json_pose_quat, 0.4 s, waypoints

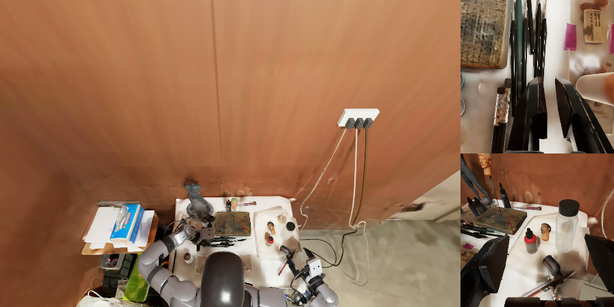R 171 -281 184, 90 37 -25, 37 -93 -6, 80. L 248 91 52, -4 -59 -80, -99 -7 11, 13. Camera -54 -10 1087, 65 1 -76, 1 -100 0
{"right": {"position": [0.171, -0.281, 0.184], "rotation": [0.138, -0.779, -0.130, -0.597], "gripper": 0.080}, "left": {"position": [0.248, 0.091, 0.052], "rotation": [0.248, 0.708, -0.634, 0.191], "gripper": 0.013}}

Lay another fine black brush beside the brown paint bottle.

{"right": {"rotation": [0.138, -0.779, -0.130, -0.598]}, "left": {"position": [0.243, 0.080, 0.028], "rotation": [0.239, 0.690, -0.658, 0.183], "gripper": 0.011}}
